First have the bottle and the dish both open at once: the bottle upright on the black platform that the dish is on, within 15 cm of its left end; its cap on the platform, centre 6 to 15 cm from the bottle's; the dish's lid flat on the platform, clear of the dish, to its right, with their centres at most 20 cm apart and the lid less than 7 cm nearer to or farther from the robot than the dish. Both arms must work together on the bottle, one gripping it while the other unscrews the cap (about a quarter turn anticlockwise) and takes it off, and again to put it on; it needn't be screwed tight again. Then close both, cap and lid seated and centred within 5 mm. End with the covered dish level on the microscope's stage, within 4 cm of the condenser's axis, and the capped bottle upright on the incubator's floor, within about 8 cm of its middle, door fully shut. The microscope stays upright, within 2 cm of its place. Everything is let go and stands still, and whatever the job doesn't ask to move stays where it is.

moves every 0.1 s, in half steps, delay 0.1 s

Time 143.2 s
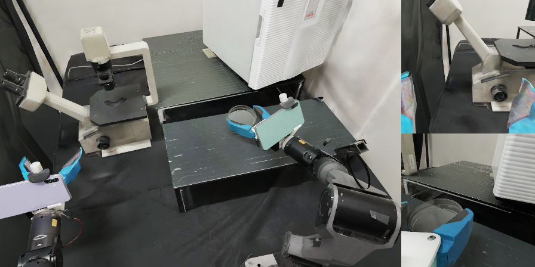C549 R531654402444517581581488558091 L398650358470507595595501530109

R494512492497480503500 L483482498506496500500
R497508494497490503532 L483480498506496503500
R500504497499496501532 L482476496506494503500
R501504499499498501519 L482476496506494503500
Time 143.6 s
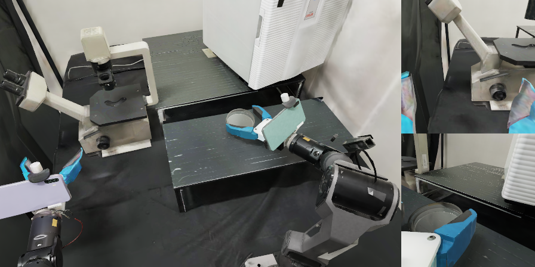C549 R530655401436517575574488566112 L398650358470508595595500530109

R501506499 L482478496507494504500
R501506499 L482476496509496503500
R501506499 L483476498507496501500
R501506499 L482478496507496501500
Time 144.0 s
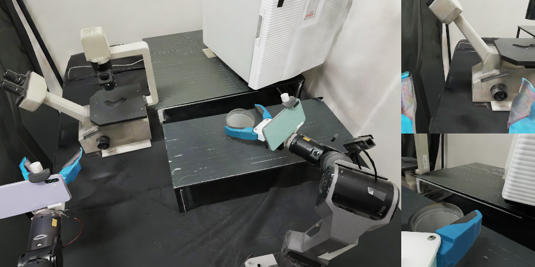C549 R530655401436517575574489566122 L398650358470507595595500530109

R503506500496506502500 L483480498506496503500
R501506501497514500500 L483480498506496503500
R501506501496526502500 L483480498506494503500
R503506503496538504500 L483480498506494503500
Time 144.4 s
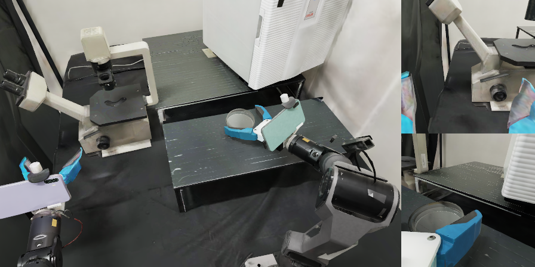C549 R530655401438518577576489564122 L398650358470507595595500530109

R509506505493544507500 L482480496506496503500
R514506508490548510500 L482480496507496501500
R520506508490550513500 L482480496506496500500
R521506507490552513500 L483478498507496501500
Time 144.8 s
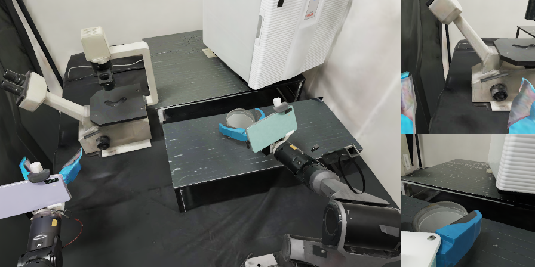C549 R528656401455518588588493546122 L398650358470507595595500530109

R523504505495546511500 L483480498506494503500
R521512501493536507500 L483478498506494503500
R523512499493538504500 L482480496506494503500
R518512498494542503500 L482480496506496503500
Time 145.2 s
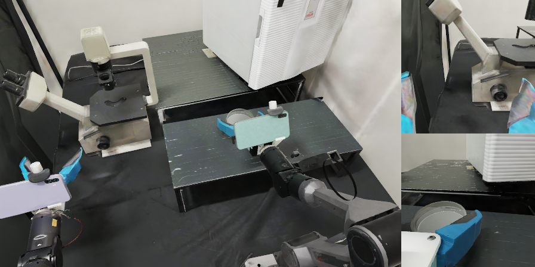C549 R529656402475519595597499526122 L398650358470507595595500530109

R517508500496546502500 L483480498506496503500
R524504504497550500500 L482480496507496501500
R524500504497548500500 L483480498507494501500
R520500502497540500500 L483480498507494501500
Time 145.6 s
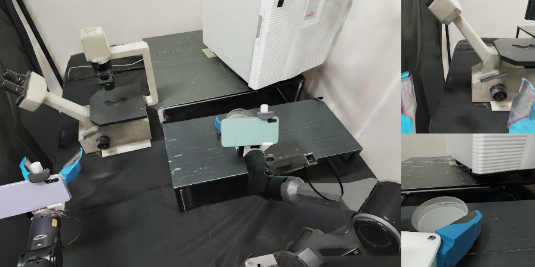C549 R530658402497521598600501503122 L398650358470507595595500530109

R514500500499532501500 L483480498506496503500
R510502498500518500500 L482480496506496503500
R504500498500508500500 L482480496506494500500
L483480498507496501500
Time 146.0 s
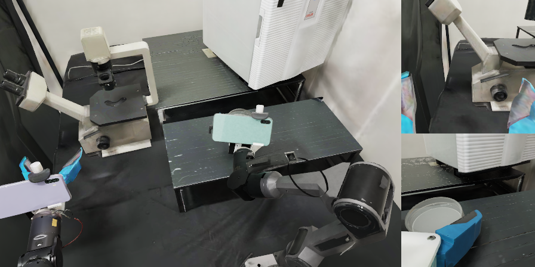C549 R533658403513521597599501486122 L398650358470507595595501530109

R496500499 L482480496506496503500
L482480496507494501500
L483480498507494501500
L482480496506494503500
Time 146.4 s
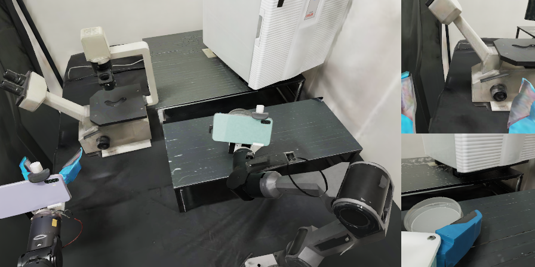C549 R533658403514521597599501486122 L398650358470507595595500530109

L482480496506496503500
L483480498506496503500
L483480498506496500500
L483480498507496501500
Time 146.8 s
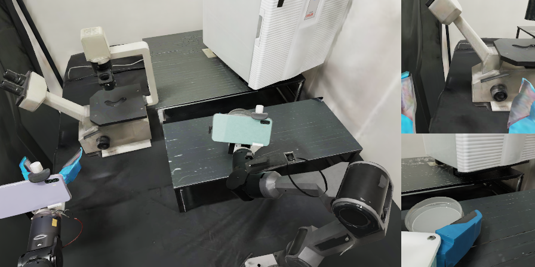C549 R533658402513521597599501486122 L398650358470507595595500530109

L482480496507496501500
L482480496506496503500
L483480498506496503500
L483480498506496503500
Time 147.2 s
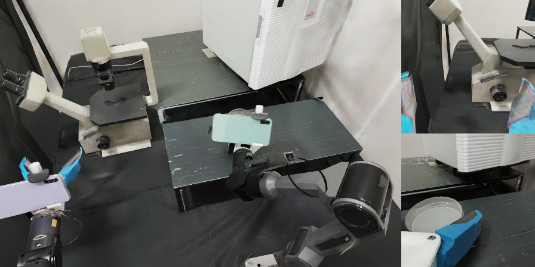C549 R533658402513521597599501486122 L398650358470507595595500530109

L483480498506494503500
R501490499500500500495 L483480498506494503500
R503480497500500500495 L482480496506494503500
R503482497500500500492 L482482496506496500500
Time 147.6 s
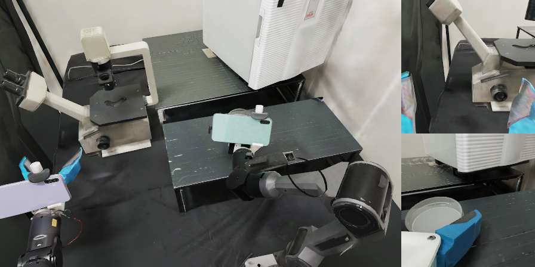C549 R533657402514522597599501486119 L398650358470507595595501530109

R500486497500500500492 L483482498506496500500
R499492499500500500492 L483480498506496500500
R499494499500498500492 L483480498506496503500
R500494500501498501495 L482480496506494503500
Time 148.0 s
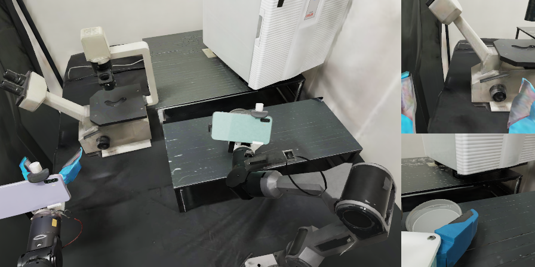C549 R533656402514522597599500485107 L398650358470507595595500530109

R499494499 L482480496506494503500
R499494499 L482480496506494503500
R499494499 L483480498506496503500
R499494499 L483482498506496503500
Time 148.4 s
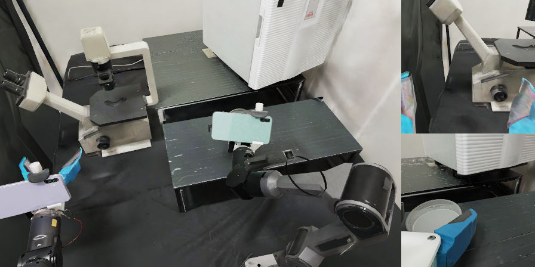C549 R533656402514522597599500485104 L398650358470507595595500530109

R499494499 L483480498506496503500
R499494499 L483480498507496501500
R497498497 L483480498507496501500
R496500499 L483480498507496501500
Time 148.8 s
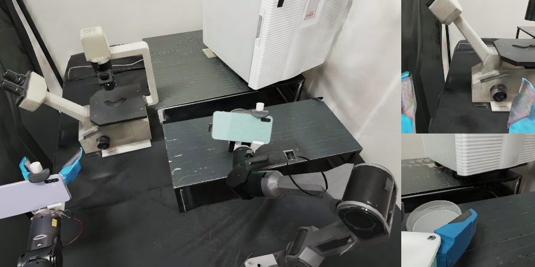C549 R533655402514521597599501485104 L398650358470507595595500530109

R497500500 L483480498506496503500
L483482498504494501500
L483482498506494503500
R496502499 L482482496506494503500
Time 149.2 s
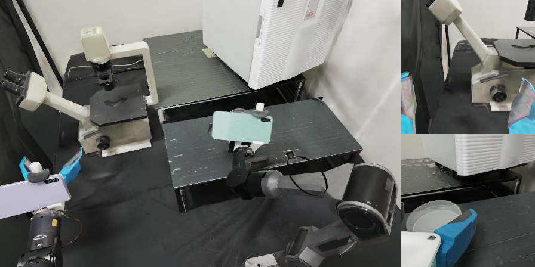C549 R533655402514521597599501485104 L398650358470507595595500530109

R496504499 L482480496506496503500
R497504500500498500495 L483480498504496501500
R497504500500500500495 L483482498506496500500
R497504500500500500492 L483480498507496501500
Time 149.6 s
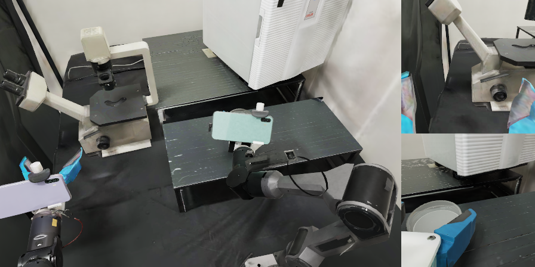C549 R533655402514521597599501485101 L398650358470507595595500530109

R497502500500498500492 L482478496507494501500
R500502500500500500492 L482478496506494503500
R499502501499500499492 L482480496506496503500
R497502500499498499492 L483478498506496503500
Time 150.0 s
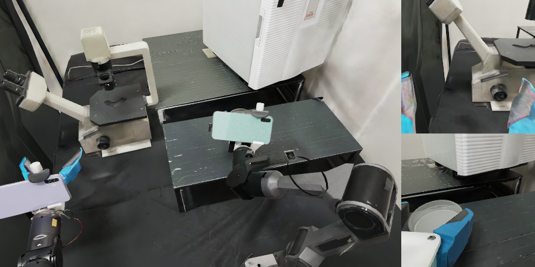C549 R533655402514521597599501485091 L398650358470508595595500530109

R497502500500500500495 L482480496507494501500
R497502500500498500495 L482478496507494501500
R499500501500500500506 L482478496506494503500
R500498503 L483480498506496503500
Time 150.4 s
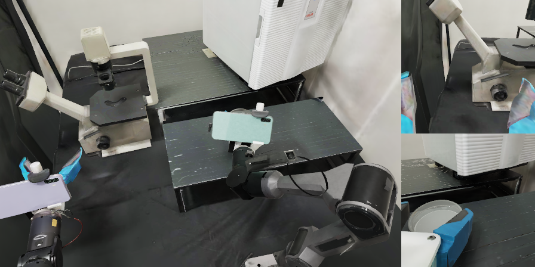C549 R533655402514521597599501485090 L398650358470508595595500530109

R497498503 L483480498506496503500
R496498502 L483480498507496501500
L483478498507496501500
L483478498506496503500
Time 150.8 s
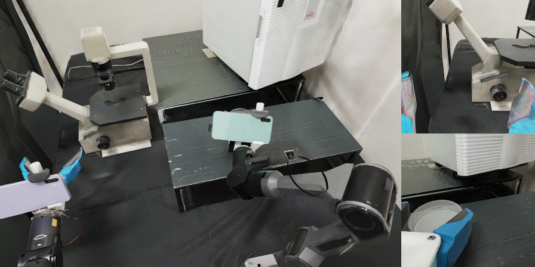C549 R533655402514521597599501485090 L398650358470507595595500530109

L483480498506496503500
L483480498506496503500
L482478496506494503500
L482480496507494501500
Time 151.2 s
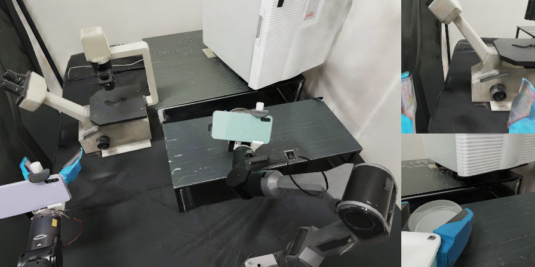C549 R532655402514521597599501486090 L398650358470508595595500530109

L482480496506494503500
L482478496507496501500
L483480498506496503500
L482480496507496501500
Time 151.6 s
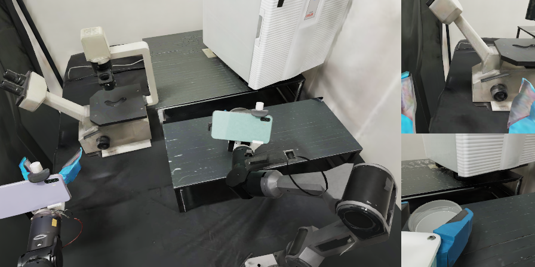C549 R532655402514521597599501486090 L398650358470508595595500530109

L483480498506496503500
L483478498507496501500
L483478498507496501500
L483478498507494501500
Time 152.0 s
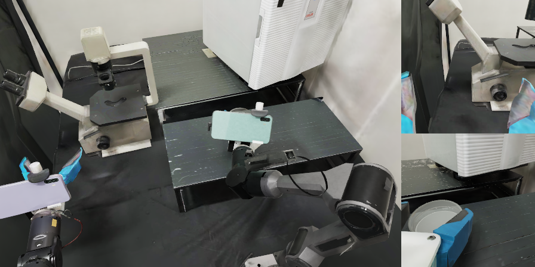C549 R532655402514521597599501486090 L398650358470508595595500530109

R502500504 L483478498506494503500
R504500507 L482478496506494503500
R504500510 L482480496506496503500
R506500511 L483480498506496503500
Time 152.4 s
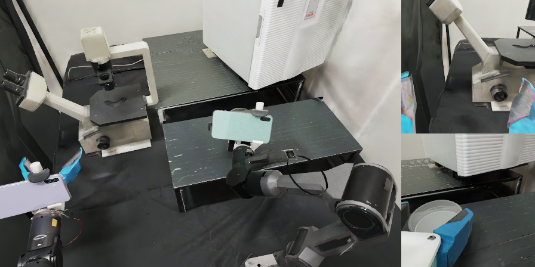C549 R533655403514522597599501485090 L398650358470507595595500530109

R502498510 L482480496507496501500
R499498507 L483480498507496501500
R499498504 L483480498507496501500
R497498503 L483480498506496503500
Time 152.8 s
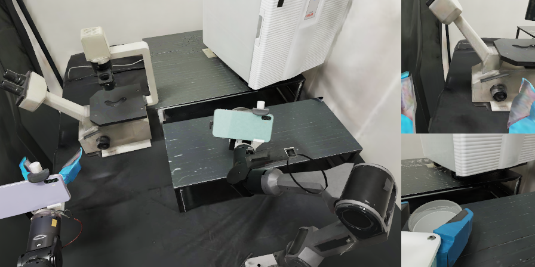C549 R533655404514522596599501485090 L398650358470507595595500530109

L483480498506494503500
R497498503 L483480498506494503500
R499498501 L482480496506494503500
L482482496506496500500
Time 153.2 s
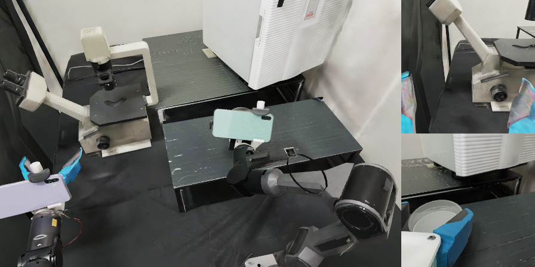C549 R533655404514522596599501485090 L398650358470507595595501530109

L483482498506496500500
L483480498506496500500
L483480498506496503500
L482480496506494503500
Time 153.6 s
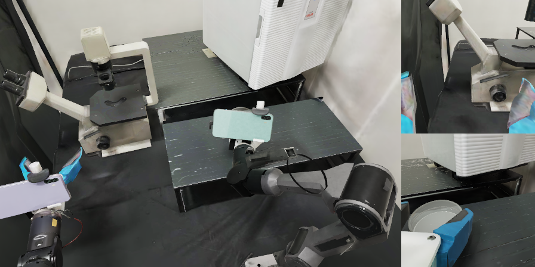C549 R533655404514522597599501485090 L398650358470507595595499530109

L482480496506494503500
L482480496506494503500
L482482496506496503500
L483482498506496503500
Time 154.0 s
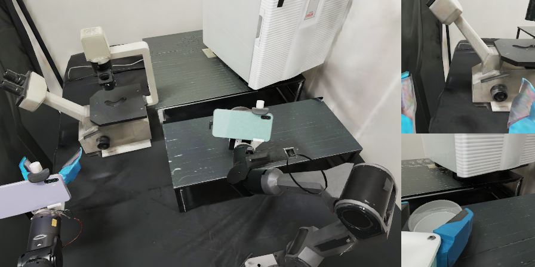C549 R533655404514521597599501486090 L398650358470507595595500530109

L482480496506496500500
L483480498506496503500
L483480498507496501500
L483480498506494503500
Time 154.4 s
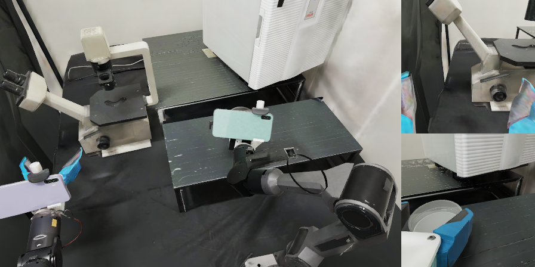C549 R533655404514521597599501486090 L398650358470507595595500530109

L483480498506494503500
L482480496506494503500
L482482496506496500500
L483482498506496500500
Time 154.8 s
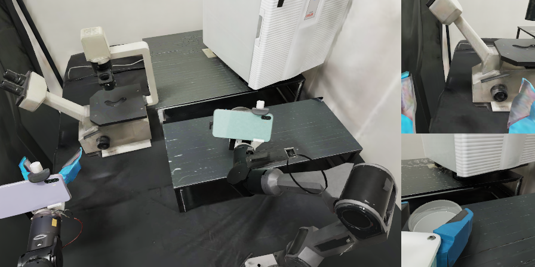C549 R533655404514522597599501486090 L398650358470507595595501530109

L483482498506496500500
L482480496506496503500
L482480496506494503500
L483480498506494503500
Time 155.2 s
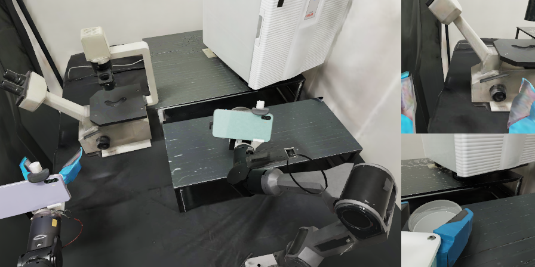C549 R533655404514522597599501486090 L398650358470507595595500530109

L482480496506494503500
L482480496506496503500
L483482498506496503500
L483480498507496501500
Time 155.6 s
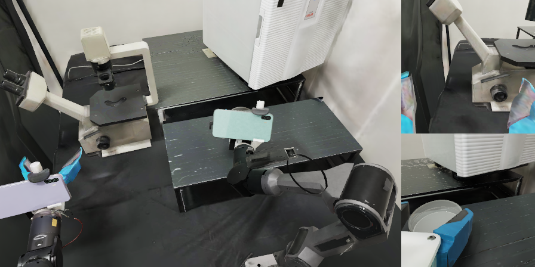C549 R533655404514522597599501486090 L398650358470507595595500530109

L483480498507496501500
L482480496507494501500
L482482496506494503500
L482482496506494503500
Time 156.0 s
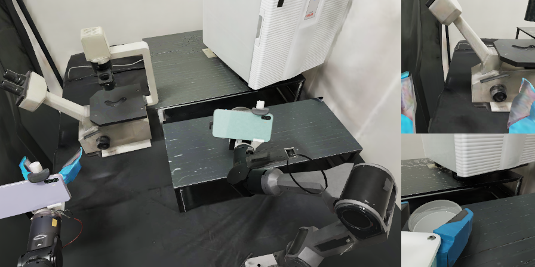C549 R533655404514522597599501486090 L398649358470507595595500530109

L483482498504496501500
L484482496504496501500
L484482496506496500500
L483480498507496501500
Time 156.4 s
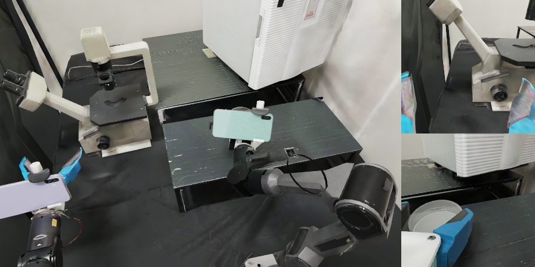C549 R533655404514522597599501486090 L398650358470507595595500530109

L483480498506496503500
L483478498506496503500
L483478498506496503500
L482480496506494503500
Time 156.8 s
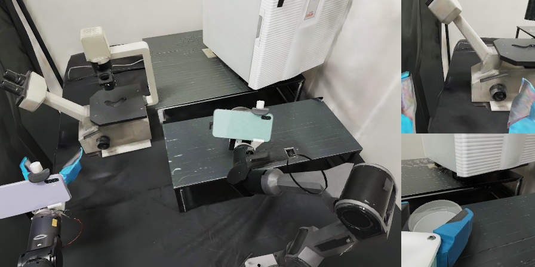C549 R533655404514522597599501486090 L398650358470508595595500530109

R500500503 L482478496506494503500
R500502503 L482478496506494503500
R499502501500498500520 L482480496507496501500
R497502500500498500520 L483480498507496501500
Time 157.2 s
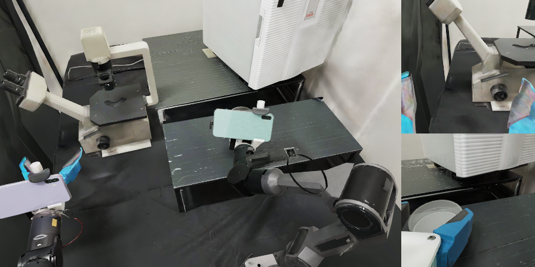C549 R534655404514521597599501485094 L398650358470508595595501530109

R497504500499498499510 L482478496507494501500
L483478498506496503500
L482480496506496503500
L482480496507496501500
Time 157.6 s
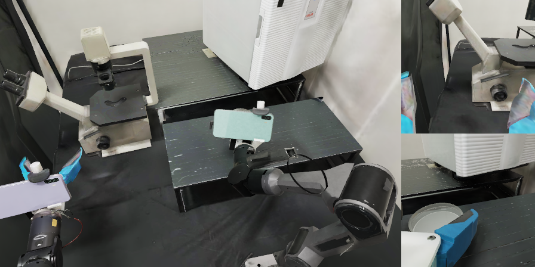C549 R533656404514522597599501486109 L398650358470507595595500530109

L483480498507494501500
L483478498506494503500
L482480496506494503500
L482480496506496503500
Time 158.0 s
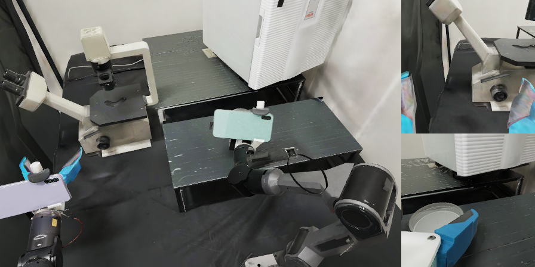C549 R533656404513522597599501486109 L398650358470507595595500530109

L483480498506496503500
L483480498507496501500
L483480498507496501500
L483480498507496501500
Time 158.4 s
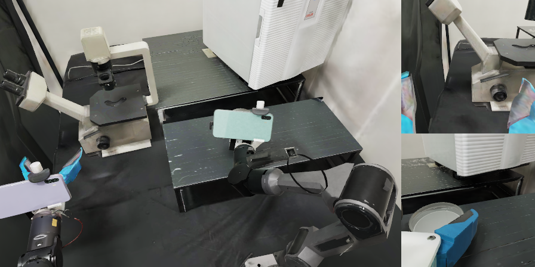C549 R533656404513522597599501486109 L398650358470507595595500530109

L483480498507496501500
L482480496506494503500
L483480498506494503500
L482482496506494503500
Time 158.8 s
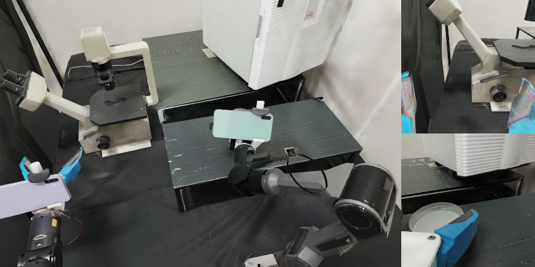C549 R533656404513522597599500486109 L398649358470507595595500530109

L482482496504496501500
L483482498504496501500
L483482498506496500500
L482480496507496501500
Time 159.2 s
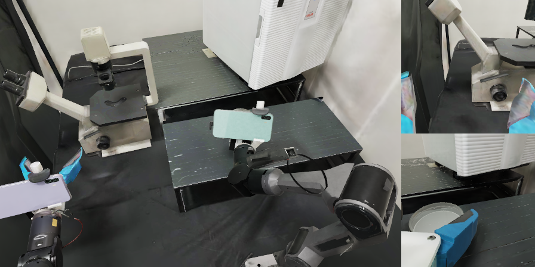C549 R533656404513522597599500486109 L398650358470507595595500530109

L482478496507494501500
L483478498506494503500
L483480498506496503500
L482480496506496503500
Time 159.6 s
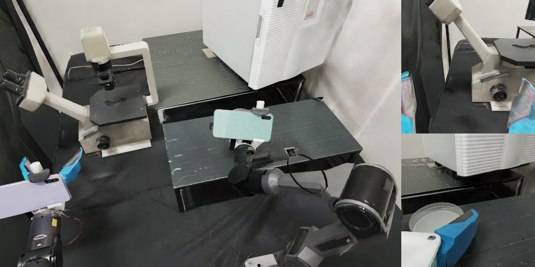C549 R533656404513522597599501486109 L398650358470507595595500530109

L482480496507496501500
L483480498507496501500
L483478498507494501500
L483478498506496503500
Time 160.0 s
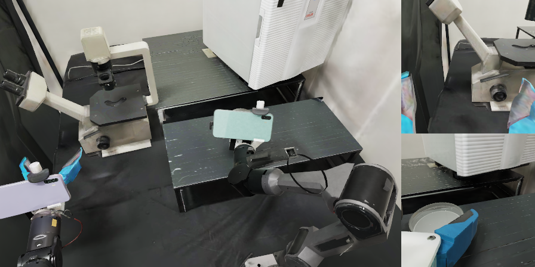C549 R533656404513522597599501486109 L398650358470507595595500530109

L482480496506496503500
R500506500 L483480498506496503500
R501514501 L483480498506494503500
R500520503503500500500 L483480498506494503500
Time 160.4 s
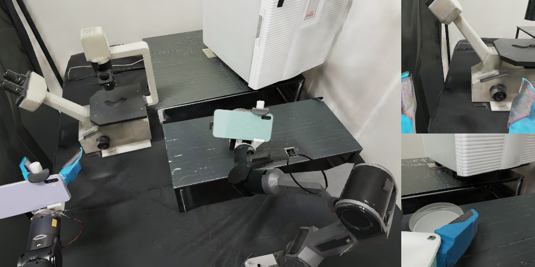C549 R533656404513522597599501486109 L398650358470507595596500530109

R501528501 L482480496506494503500
R503522503501502499495 L482480496507496501500
R504512501501502499495 L483480498507496501500
R506504500501502499492 L483480498506496500500
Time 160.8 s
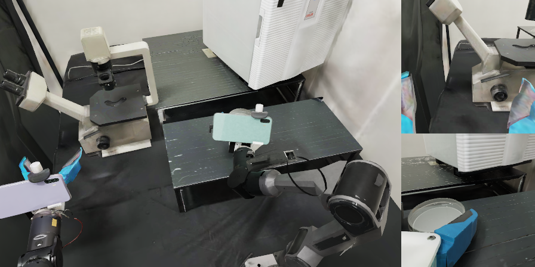C549 R533659405512521597599501487106 L398650358470507595595500530109

R506504500501502499492 L483480498506496503500
R506504500501502499492 L483480498506496503500
R506504500501502499492 L482480496506494503500
R506504500500502500492 L482480496506494503500
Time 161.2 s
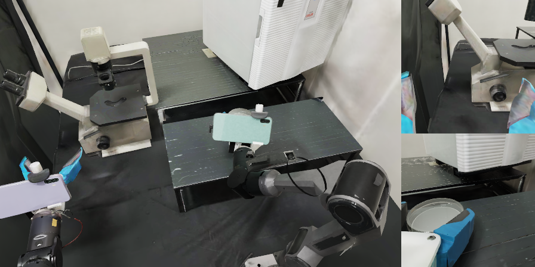C549 R533659405512521597599501487094 L398650358470507595596500530109

R506506500500502500492 L482480496506494503500
R504506501500502500495 L482480496506496503500
R504504501500502500495 L483482498506496503500
R500490500501498499506 L482482496506496500500
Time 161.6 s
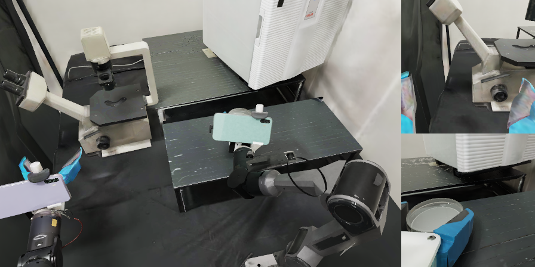C549 R533658405513521597599501487093 L398650358470507595595501530109

R497476500500494497500 L483480498506496500500
R474454498500482497500 L483480498506496500500
R450436494501472499500 L483480498506494503500
R425446492501466499500 L482480496506494503500
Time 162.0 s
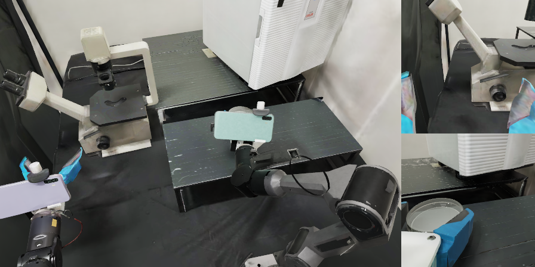C549 R532655404508521597600501492093 L398650358470507595596500530109

R411462489503464500500 L482480496506494503500
R405478487501464499500 L482480496506496503500
R401484485501466501500 L482480496506496503500
R399482484501468501500 L482480496506494500500
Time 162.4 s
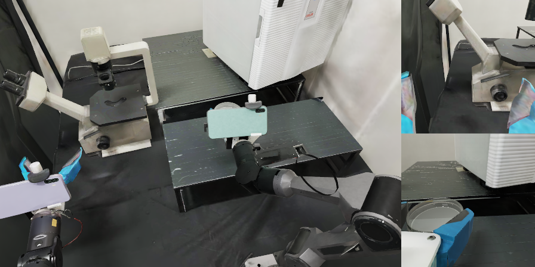C549 R519650403490521597599499510093 L398650358470507595595501530109

R399482484503470503500 L483480498507494501500
R396486484501470501500 L482480496506494503500
R396492484500470503500 L482480496506496503500
R398492483500472503500 L484480496506496503500
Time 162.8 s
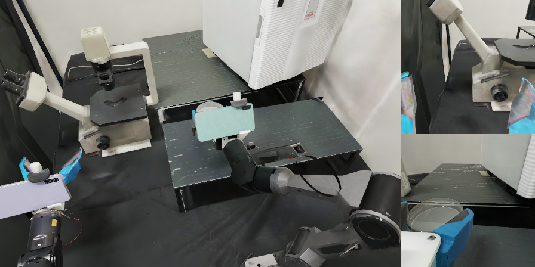C549 R504648400475520595597499526093 L398650358470507595595500530109

R398492483500472503500 L483480498507496501500
R398490483500474503500 L483480498507496501500
R398490483500474503500 L482480496507494501500
R399490481500476503500 L483480498507496501500
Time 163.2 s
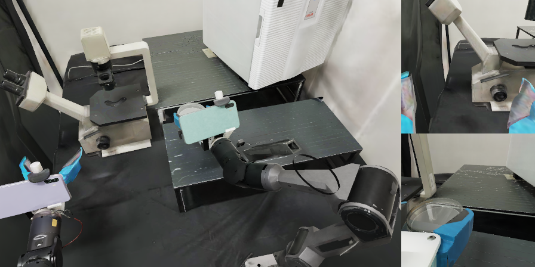C549 R489647398461520590592500540093 L398650358470507595595500530109

R399490481500476503500 L482480496506496503500
R402490481500476503500 L482480496506496503500
R402490481500476503500 L483480498506494503500
R402490481500478503500 L483480498507494501500
